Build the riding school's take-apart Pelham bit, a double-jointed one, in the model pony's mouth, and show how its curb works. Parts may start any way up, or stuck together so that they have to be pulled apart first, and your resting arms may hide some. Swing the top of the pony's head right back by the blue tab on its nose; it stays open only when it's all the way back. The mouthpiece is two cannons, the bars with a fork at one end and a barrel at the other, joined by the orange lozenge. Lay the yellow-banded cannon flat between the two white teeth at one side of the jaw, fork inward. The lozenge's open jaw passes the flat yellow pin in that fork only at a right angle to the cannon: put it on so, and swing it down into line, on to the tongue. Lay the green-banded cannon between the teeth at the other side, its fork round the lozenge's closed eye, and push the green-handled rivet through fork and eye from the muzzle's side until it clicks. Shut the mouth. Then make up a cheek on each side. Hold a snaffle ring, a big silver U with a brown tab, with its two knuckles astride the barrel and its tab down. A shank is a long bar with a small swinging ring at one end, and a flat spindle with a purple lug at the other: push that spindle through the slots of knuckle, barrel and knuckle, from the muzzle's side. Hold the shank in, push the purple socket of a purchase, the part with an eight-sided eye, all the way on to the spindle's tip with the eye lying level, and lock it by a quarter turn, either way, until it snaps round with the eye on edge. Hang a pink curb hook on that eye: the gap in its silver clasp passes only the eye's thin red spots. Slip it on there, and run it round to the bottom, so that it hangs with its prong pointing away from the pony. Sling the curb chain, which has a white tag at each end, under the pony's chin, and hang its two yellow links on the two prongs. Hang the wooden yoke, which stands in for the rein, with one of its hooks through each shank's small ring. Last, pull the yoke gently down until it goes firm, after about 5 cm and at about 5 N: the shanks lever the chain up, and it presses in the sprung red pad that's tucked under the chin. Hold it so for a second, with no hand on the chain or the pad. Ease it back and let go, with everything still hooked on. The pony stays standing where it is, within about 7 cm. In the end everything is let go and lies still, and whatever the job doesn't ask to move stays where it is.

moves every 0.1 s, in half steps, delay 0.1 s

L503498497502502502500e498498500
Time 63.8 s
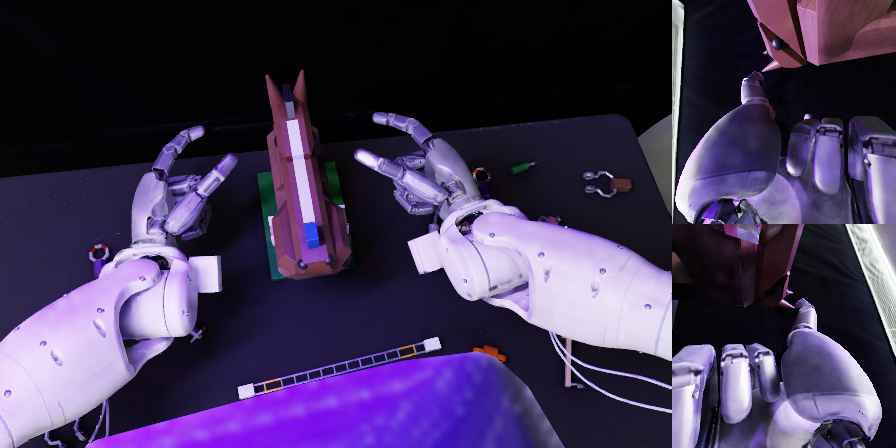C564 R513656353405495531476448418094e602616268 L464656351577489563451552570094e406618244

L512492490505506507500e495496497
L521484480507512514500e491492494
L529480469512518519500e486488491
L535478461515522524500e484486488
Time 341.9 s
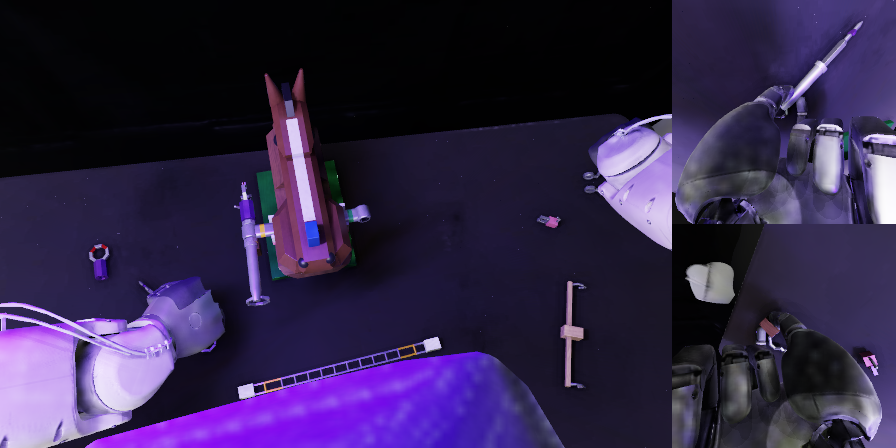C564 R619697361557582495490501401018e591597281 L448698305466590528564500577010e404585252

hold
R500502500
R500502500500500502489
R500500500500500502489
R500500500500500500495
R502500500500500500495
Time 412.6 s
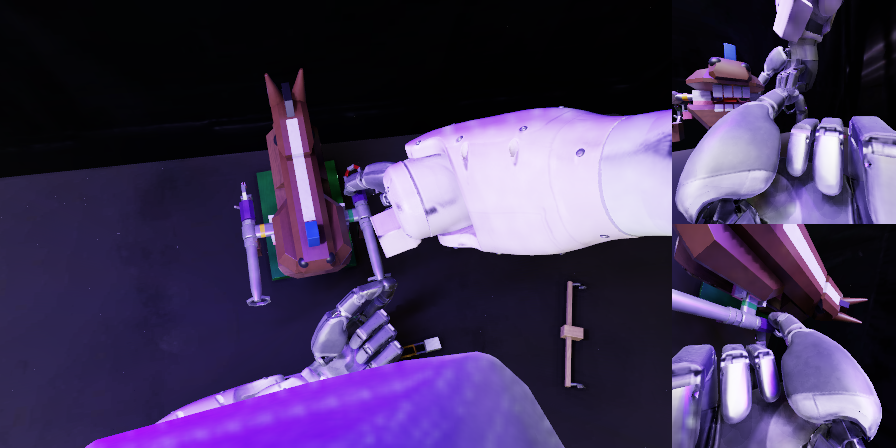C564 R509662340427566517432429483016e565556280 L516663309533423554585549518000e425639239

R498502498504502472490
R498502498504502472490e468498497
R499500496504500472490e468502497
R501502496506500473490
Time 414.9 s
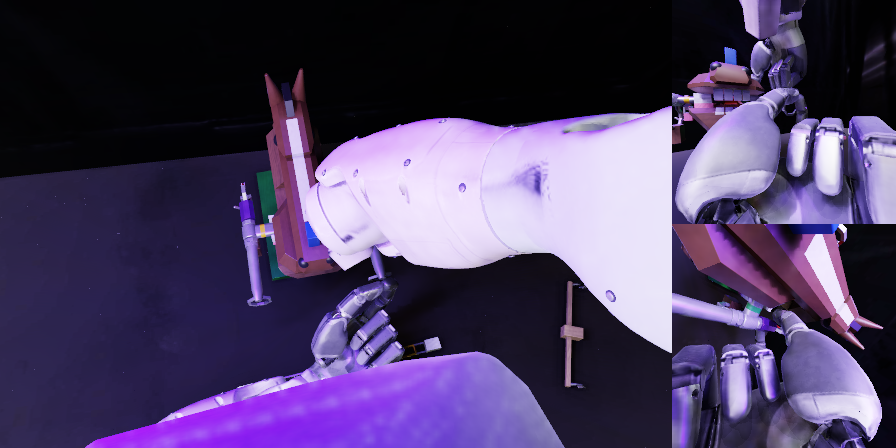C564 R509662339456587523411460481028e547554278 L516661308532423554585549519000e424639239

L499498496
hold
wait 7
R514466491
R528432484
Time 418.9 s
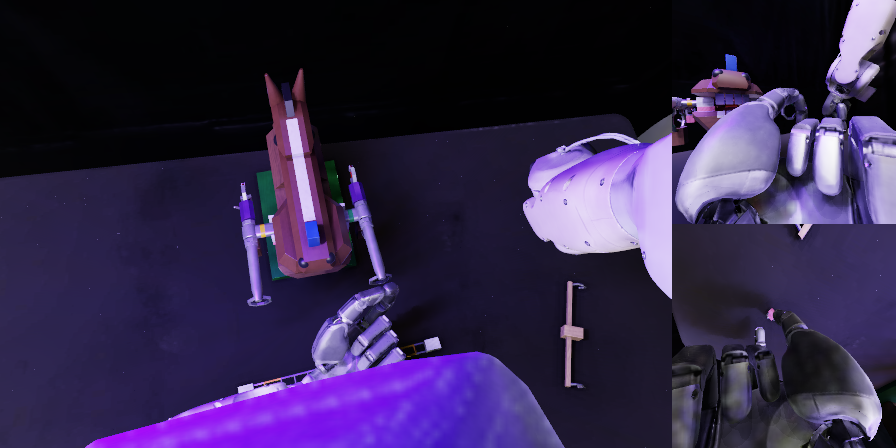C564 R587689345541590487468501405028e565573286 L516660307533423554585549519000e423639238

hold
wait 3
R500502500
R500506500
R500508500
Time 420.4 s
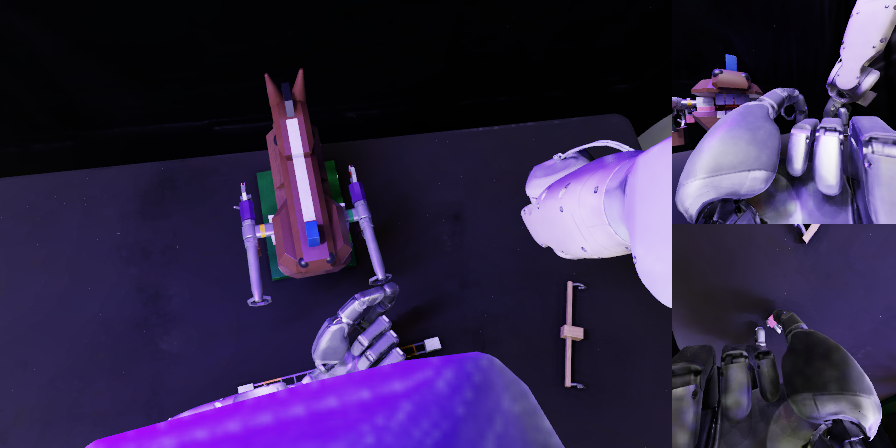C564 R588693345542590487469500405028e565576287 L516660307533423554585549519000e423639238

R498508502502498502500
R498506502
R500506500
R500506500500500500491
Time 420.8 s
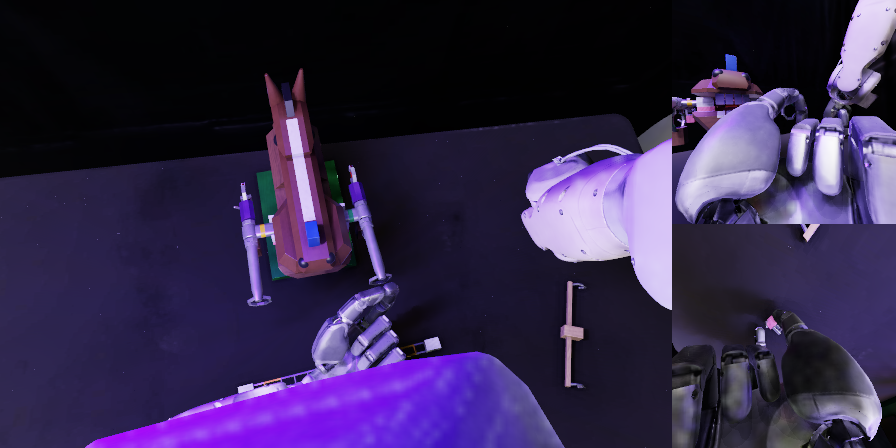C564 R588694345541590487470500405028e565577287 L516660307533423554585549519000e423639238

R500506500500500500491
R498508500
R498508502
R500506502
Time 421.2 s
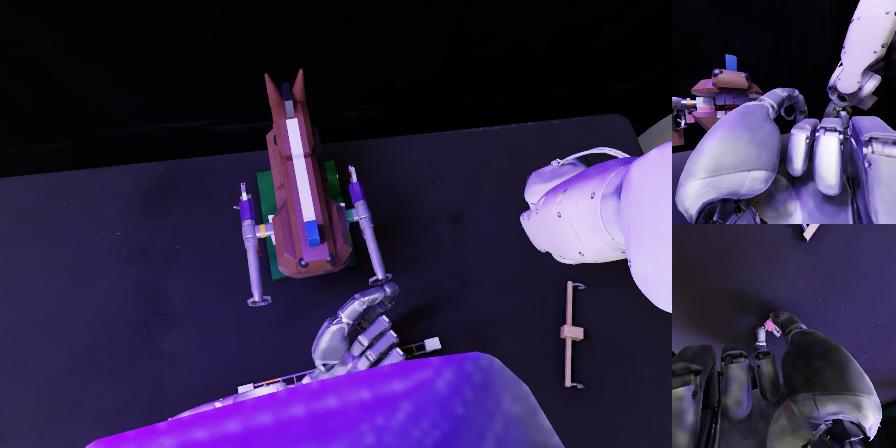C564 R588696345541590487470500405021e565578287 L516660307533423554585549519000e423639238

R500506500
R500506500
R500504500
R500500500
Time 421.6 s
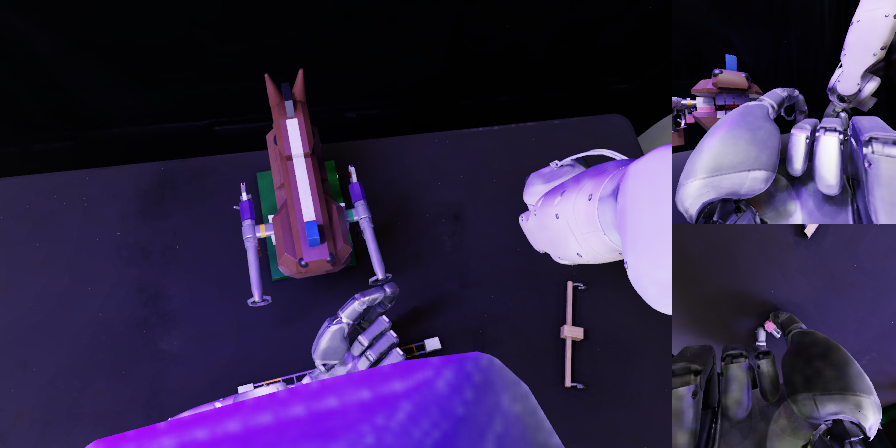C564 R588697345541590487470500405021e565579287 L516660307533423554585549519000e423639238

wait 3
R500502500500500500494
R500502500500500500494
R500502500500500500485
R500500500500500500487
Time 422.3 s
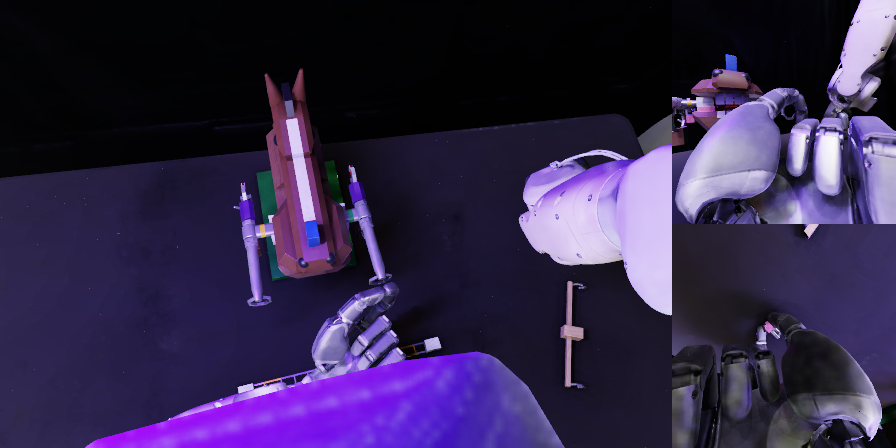C564 R588697345541590487470500405012e565580287 L516660307533423554585549519000e423639238

R500500500500500500493
R500500500500500500493
R500500502500500500493
hold
hold
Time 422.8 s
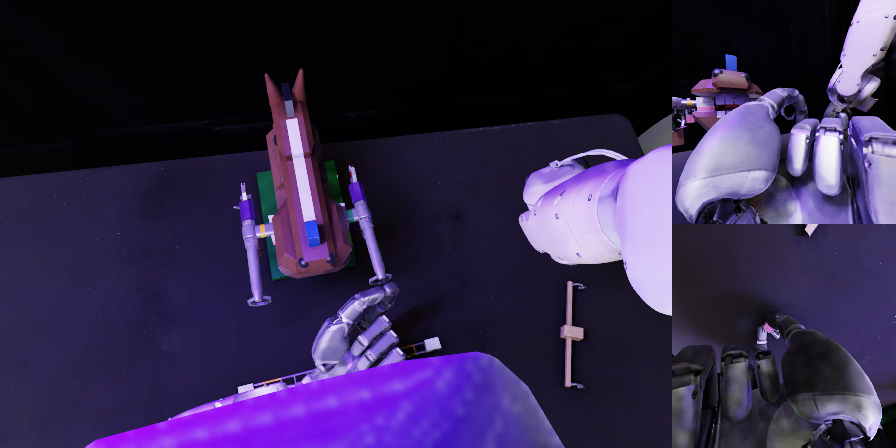C564 R588697345541590488470501405010e565579287 L516660307533423554585549519000e423639238

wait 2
R500484500
R500466500
R500458502
R500458502
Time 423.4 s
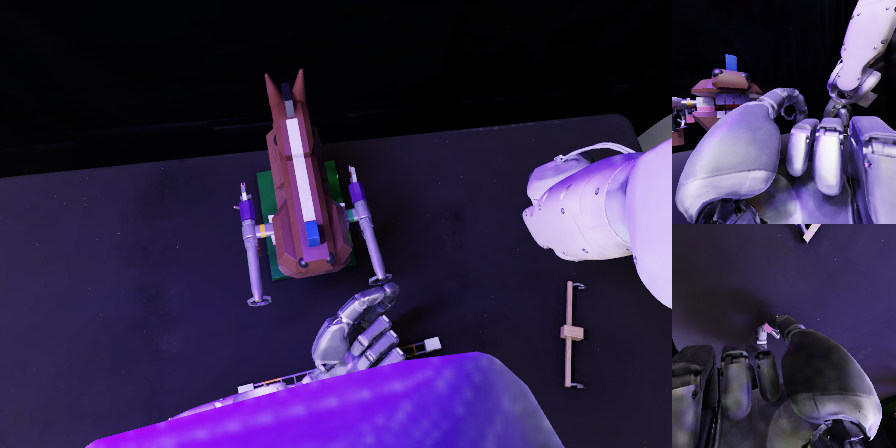C564 R588693345541590487469500405010e565576287 L516660307533423554585549519000e423639238

R500476502
R500494502
hold
hold
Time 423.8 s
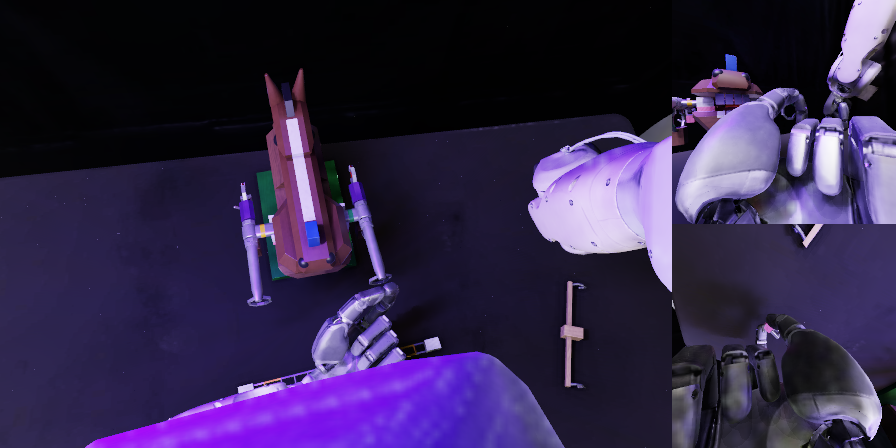C564 R588688345541590487469500405010e566572286 L516660307533423554585549519000e423639238

R489504502499498504493e506502499
R464510505494494517493e529504500
R442512512489492530493e556508496
R434500522490490539493e575514492
R442480532493490543493e585514486
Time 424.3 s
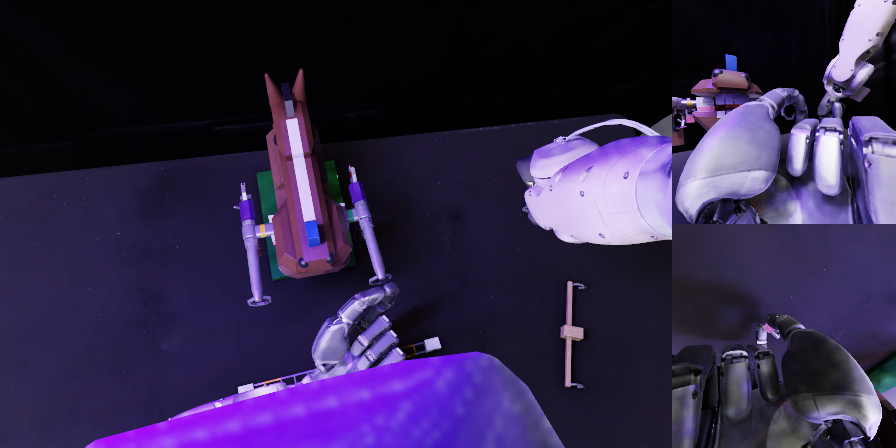C564 R580690346530594485474492404010e572573286 L516660307533423554585549519000e423639238

R462458541497494540493e584516479
R487446540501496533493e577514476
R503448533503498525493e560512478
R508466520501500515493e536508485
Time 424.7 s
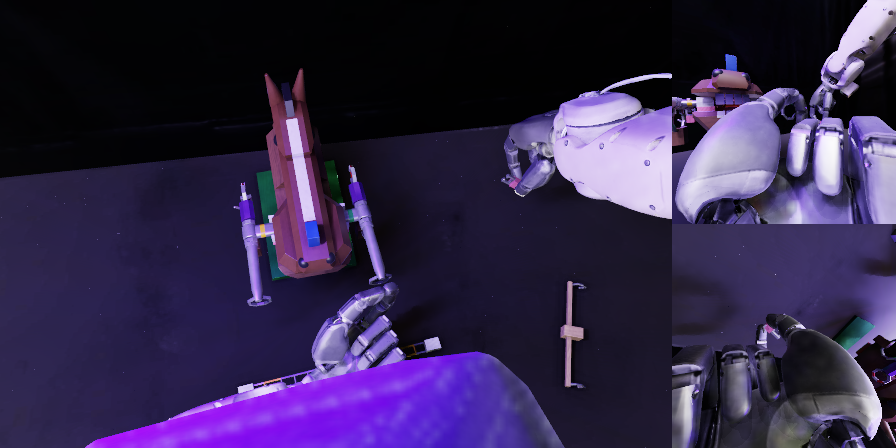C564 R571682354502598483485483403010e589576281 L516660307533423554585549519000e423639238

R507488508501500506493e511504494
hold
hold
hold
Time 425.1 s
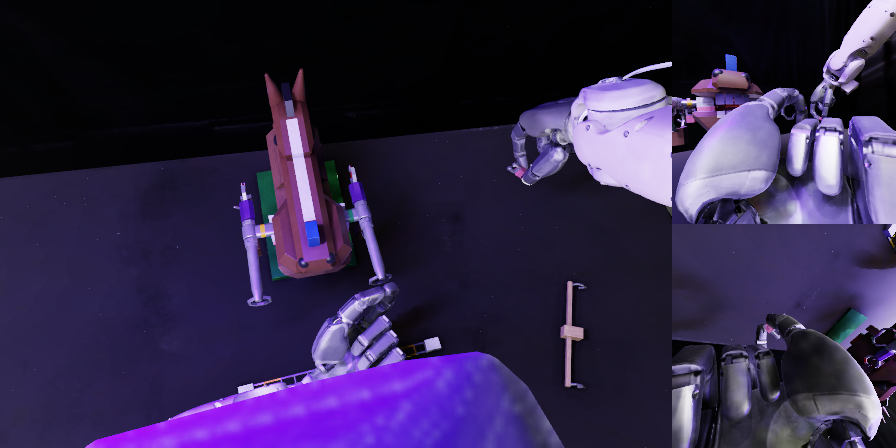C564 R572678357495599483486483402010e594577280 L516660307533423554585549519000e423639238

hold
R491502502e498504502
R466510505505494507493e497514503
R435518506509484514493e497528505
R407520506512478521493e494540507
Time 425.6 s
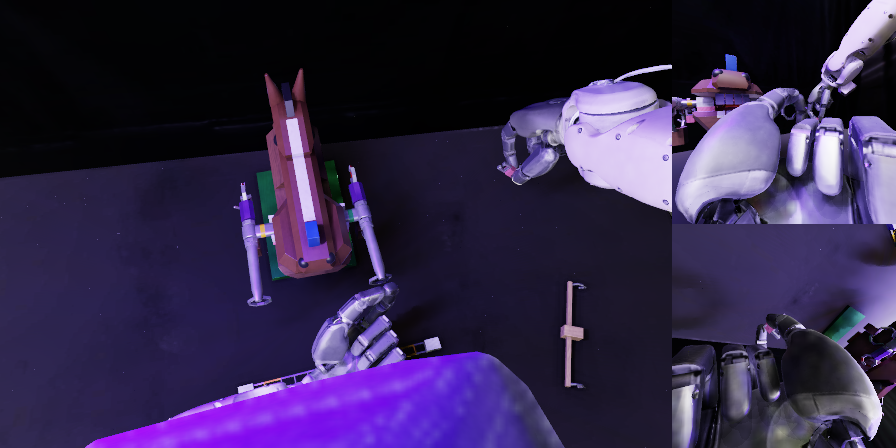C564 R569679358493599485488484402010e593578280 L516660307533423554585549519000e423639238

R385520504516476528493e494550507
R371518501522476531493e493558505
R368510496523474536493e494566501
R369500492524474540493e495572497
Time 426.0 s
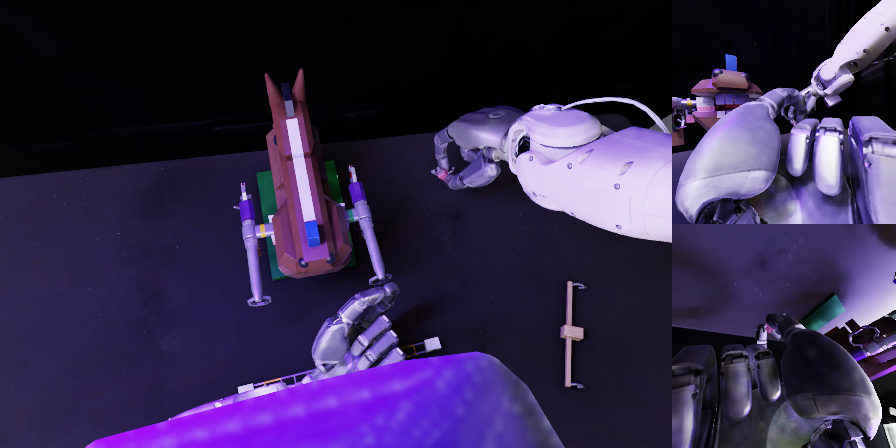C564 R544683359475597496508498400010e592589281 L516660307533423554585549519000e423639238

R379490490528480541493e496574491
R396480488530484539493e497572485
R417474486531486537493e498570481
R439474487531490535493e499568477
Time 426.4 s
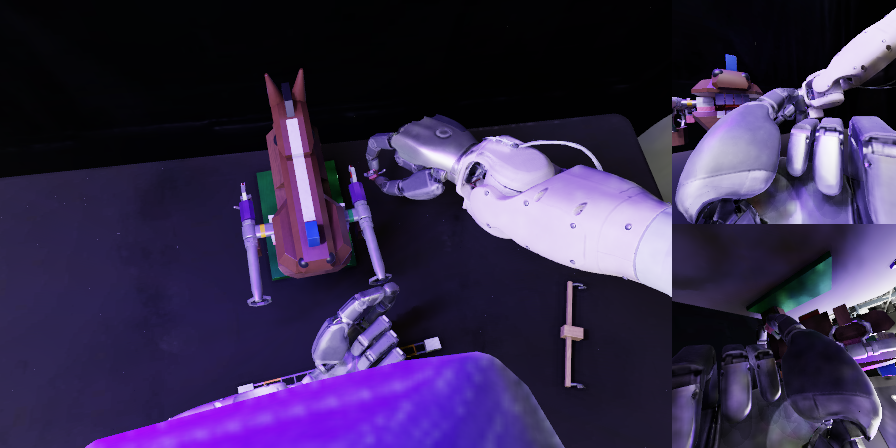C564 R517680357446584509521524405010e591605279 L516660307533423554585549519000e423639238

R461474490530494533493e499564475
R477476491527498528493e500556473
R492480492524502522493e502546474
R500486492519502514493e503536478
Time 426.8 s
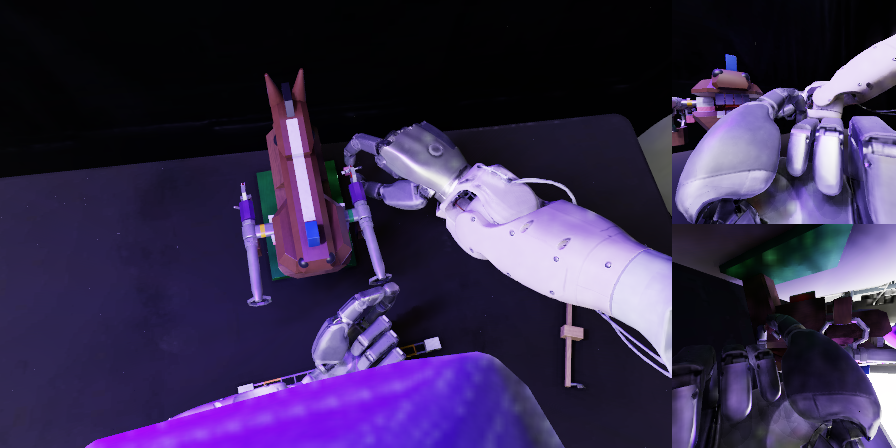C564 R507672355426562525515553416009e591619274 L516660307533423554585549519000e423639238

R503492495514502511493e501526484
R505496497509502506493e500516490
Re501506496
hold
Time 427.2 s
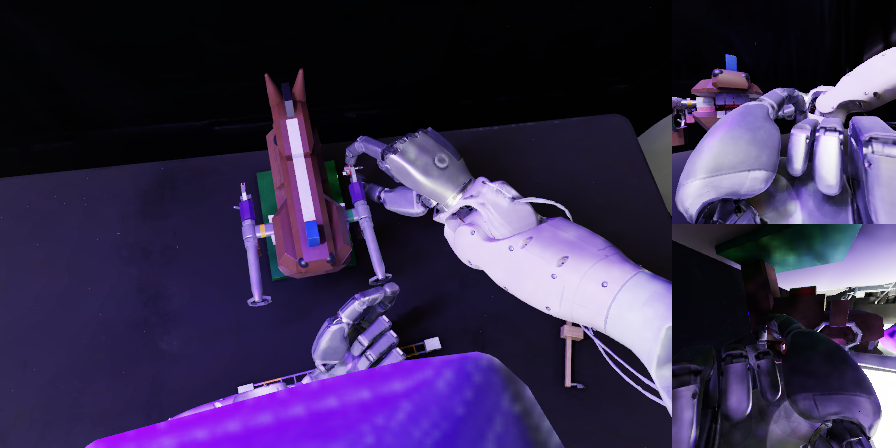C564 R508670354422554532511561422009e591624270 L516660307533423554585549519000e423639238

hold
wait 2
R500498498
R503496497
R503496497
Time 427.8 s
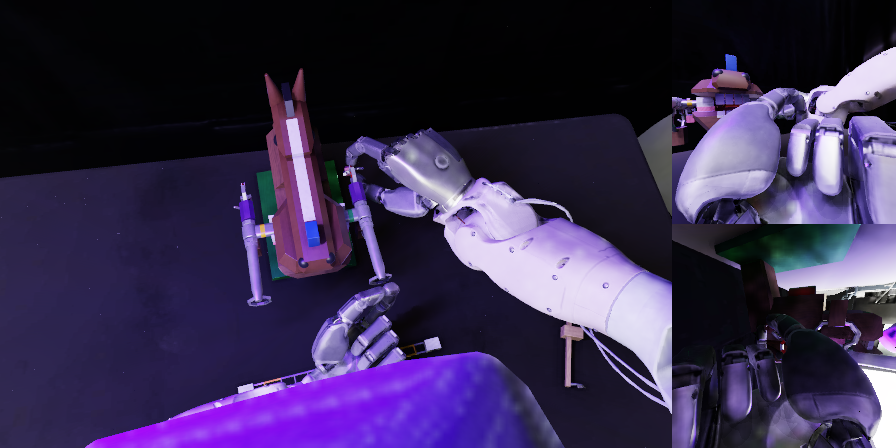C564 R508670354422554532510561422009e592624270 L516660307533423554585549519000e423639238

R503496497
R503494497
R501494496498500498493
R501496496
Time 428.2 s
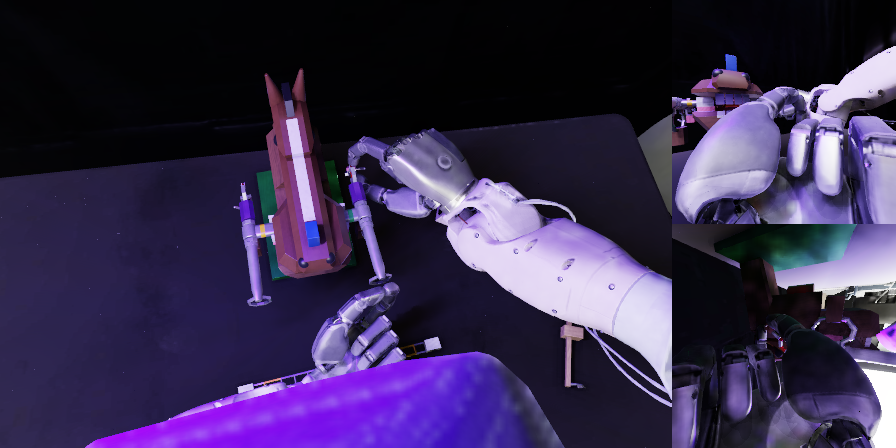C564 R508669353422554532511561422009e593624270 L516660307533423554585549519000e423639238

R501496496e506510489
R501496494e507512487
R502498492
hold
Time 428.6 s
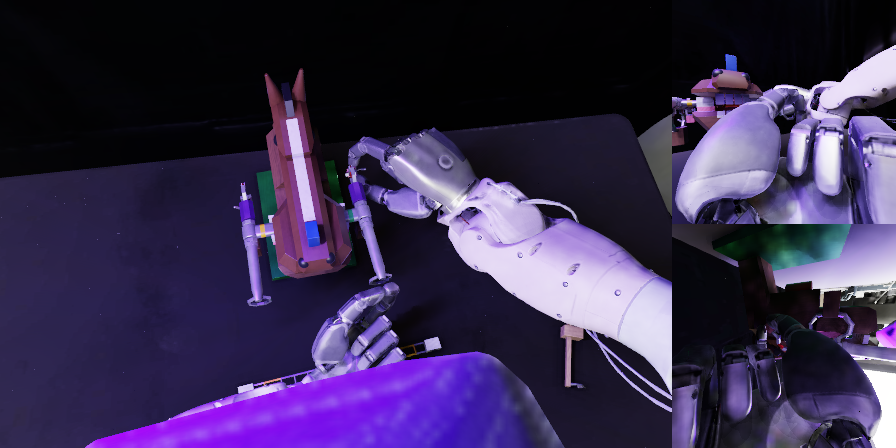C564 R509668352423555532511561421009e595624268 L516660307533423554585549519000e423639238

R500498498
R501496496
R501498496
R501498496
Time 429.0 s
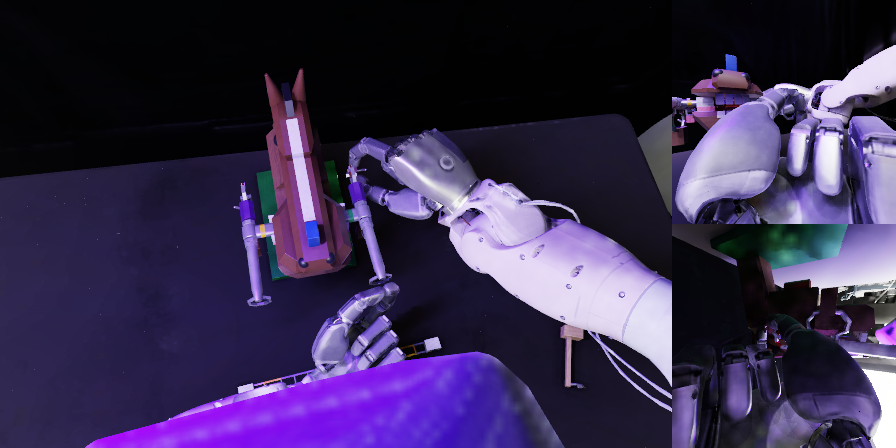C564 R509667351423555532511561421009e596624268 L516660307533423554585549519000e423639238

R501496496
hold
Re502510492
Re502510492
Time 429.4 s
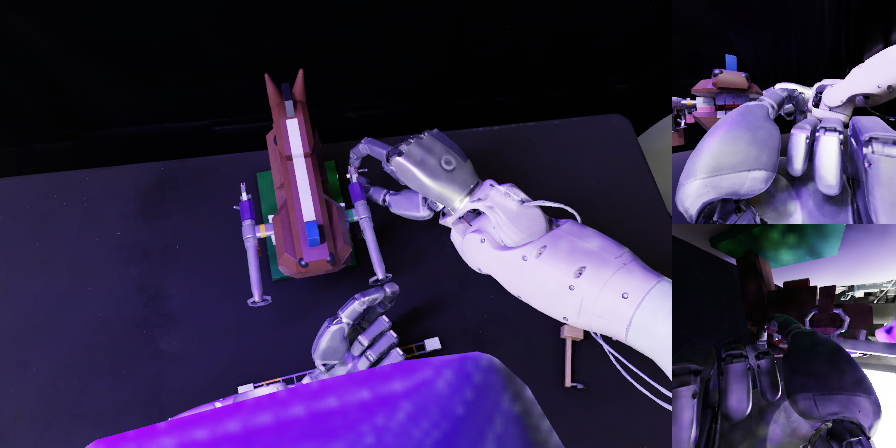C564 R509667351423555532511561421009e597624268 L516660307533423554585549519000e423639238

R499502496
hold
hold
hold
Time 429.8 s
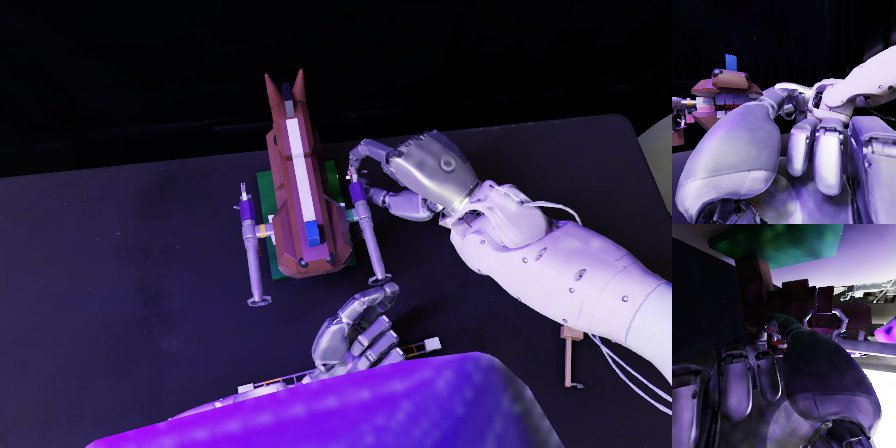C564 R509667351423555531511561421009e597624267 L516660307533423554585549519000e423639238

hold
hold
hold
R498500502498502502493
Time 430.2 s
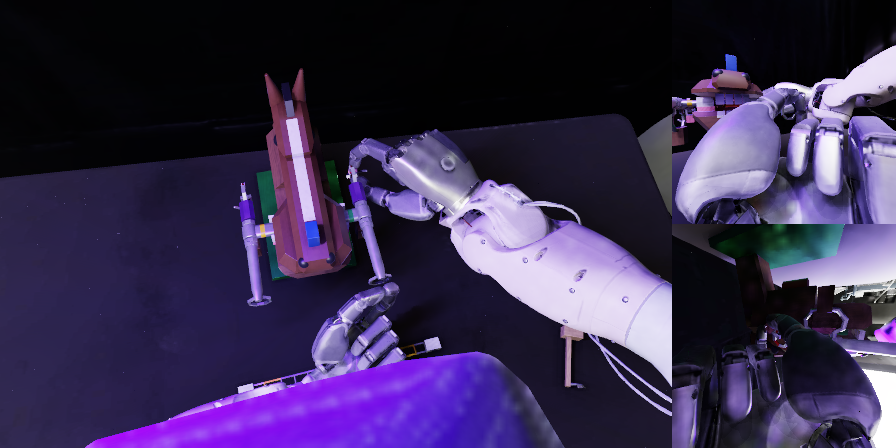C564 R509667351423555531511561421009e597625267 L516660307533423554585549519000e423639238

R498502502
R498502498489498502493
R497504495479496504493
R498502498485498503493
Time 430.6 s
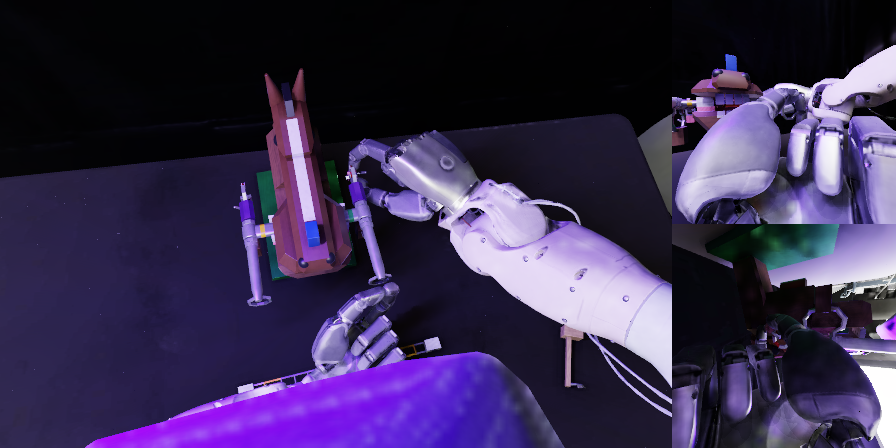C564 R509668350422556527511555417009e597625267 L516660307533423554585549519000e423639238

R500502498485498503493
R500502498479496504493
R500500498485496501493
R498502498485498501493
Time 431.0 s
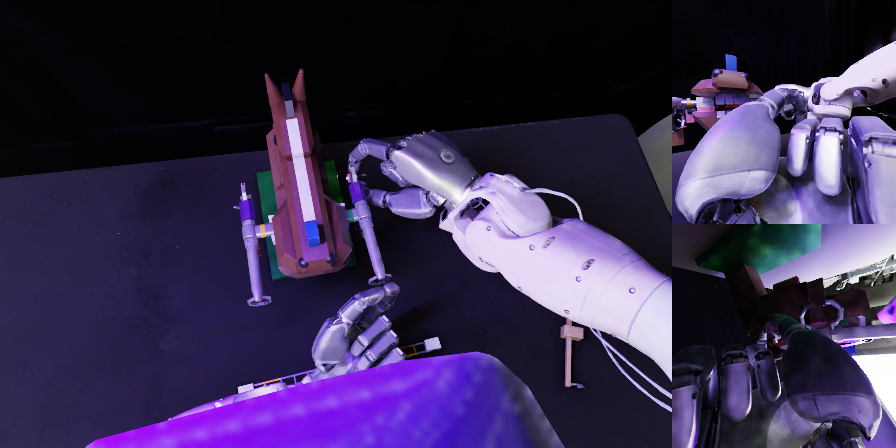C564 R509668350420558518512544411009e597624267 L516660307533423554585549519000e423639238

R499504496479498504493
R500500498485498503493
R501500496485498501493
R501500494479498502493
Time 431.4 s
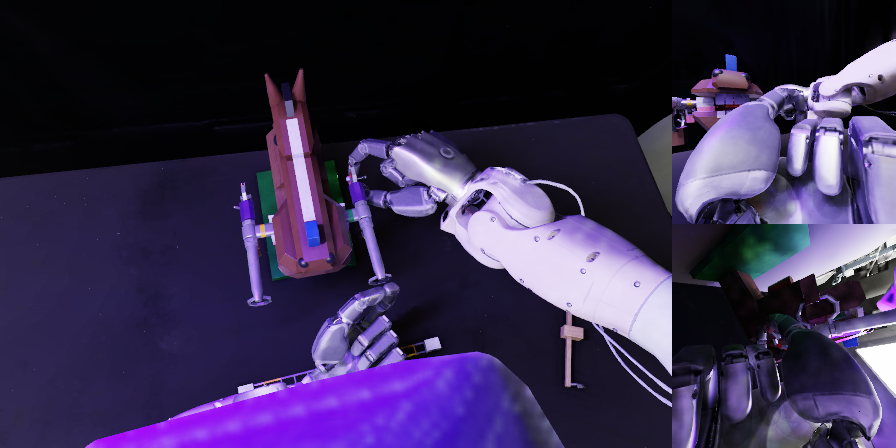C564 R509669349419558509513533407009e597623267 L516660307533423554585549519000e423639238

R500500498484500501493
R498500498484500501493
R499500496479498502493
R501498496485498501493
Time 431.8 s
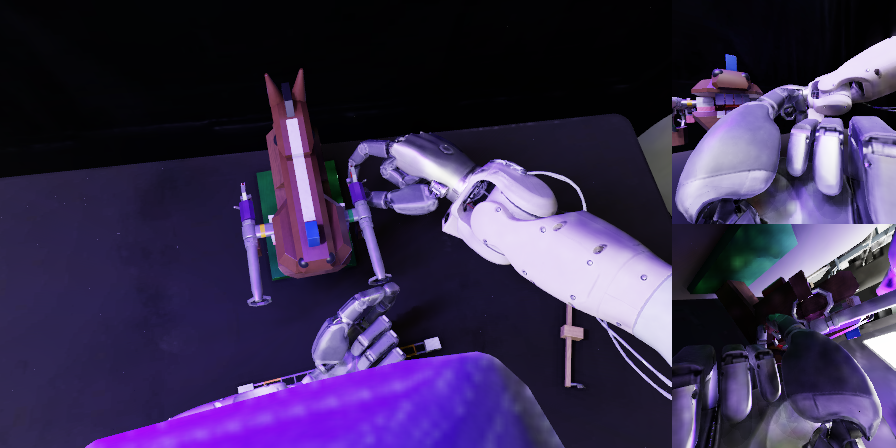C564 R509670348419558500514519403009e598622268 L516660307533423554585549519000e423639238

R501500496485500501493
R501500496479500502493
R500500498484500501493
hold
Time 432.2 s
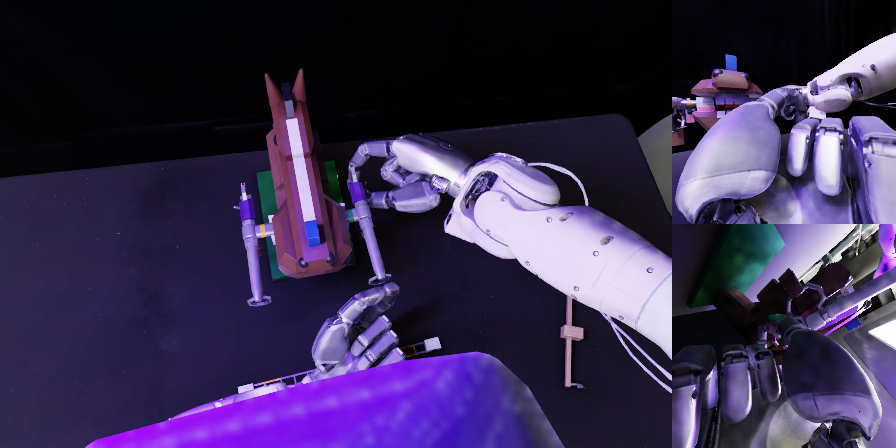C564 R509670347418557491515507401009e598622268 L516660307533423554585549519000e423639238

hold
hold
hold
R498498500500500502515
R498498500500500502515
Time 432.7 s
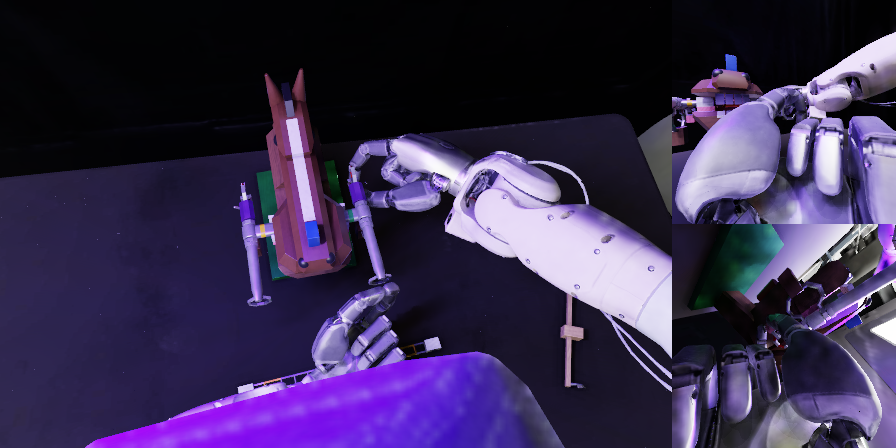C564 R509670347418557491515505401010e598622268 L516660307533423554585549519000e423639238

R500500500500500500510
hold
hold
hold
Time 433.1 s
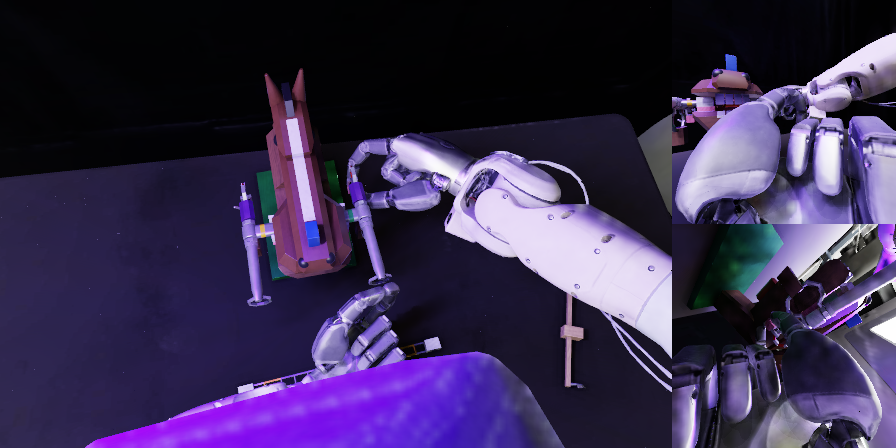C564 R509669347418557491515505401020e598621268 L516660307533423554585549519000e423639238

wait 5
R528480502
R556460506
R539474508
R510494502
hold
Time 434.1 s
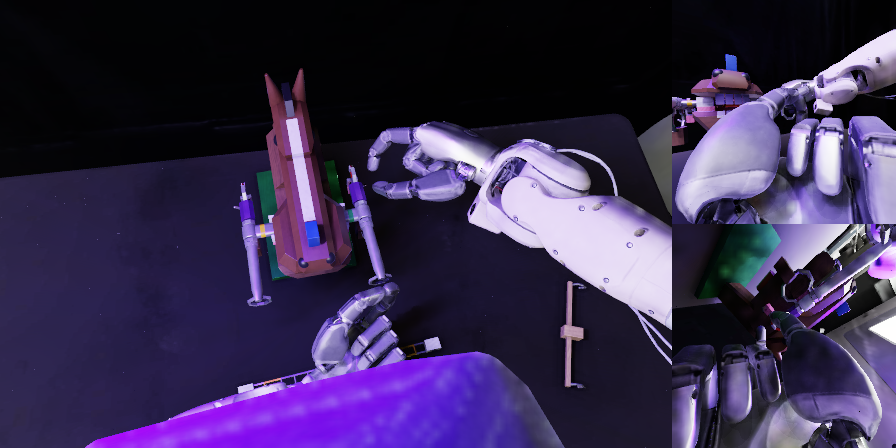C564 R516664348418557491515505401020e603619267 L516660307533423554585549519000e423639238

hold
L491504494510502512514
L483508486519504527506
L479508485520504531500
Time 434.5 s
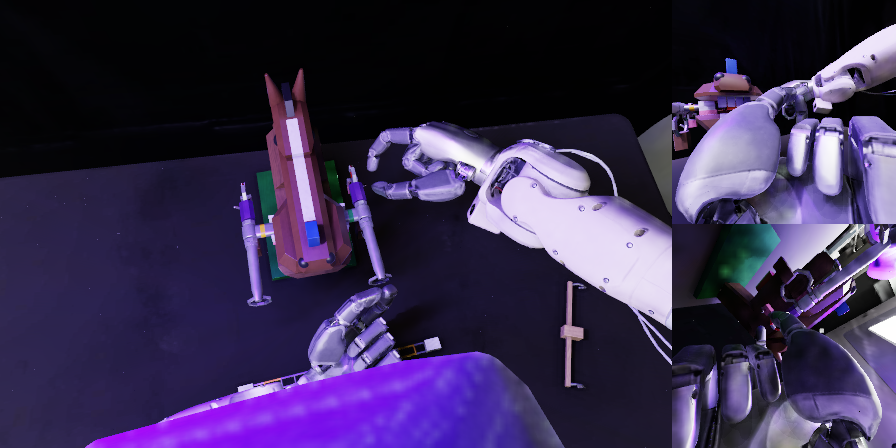C564 R516664348418557491515505401020e603619267 L515661305539422550582554520005e421638239

L479508485520506529500
L478508487520506529507
L478508487518504531507
L477508485518504531506e469484483
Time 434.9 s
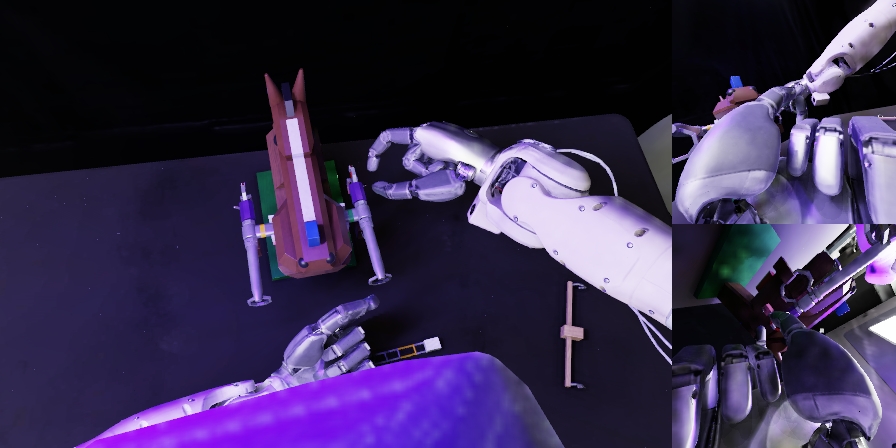C564 R516664348418557491515505401020e603619267 L511663302558427536569568526005e415633238

L477508485520504531505e469486481
L477508485520504531506
L478506487520504529500
L478508487520504529505
